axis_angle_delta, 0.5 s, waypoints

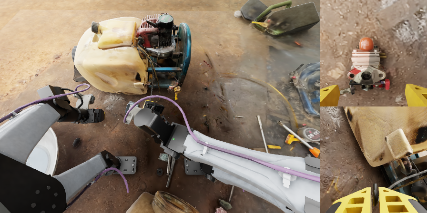R 247 64 133, 80 38 -47, 60 -38 70, 4. L 218 335 48, 26 1 -97, 7 -100 0, 67. Camera 57 2 557, 39 0 -92, 1 -100 0

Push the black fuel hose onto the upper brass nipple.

right position: 0.0 0.0 0.0; gripper: 0.0
left position: 0.6 0.3 -1.9; rotation: -0.48 0.41 -0.78 0.4; gripper: 6.7
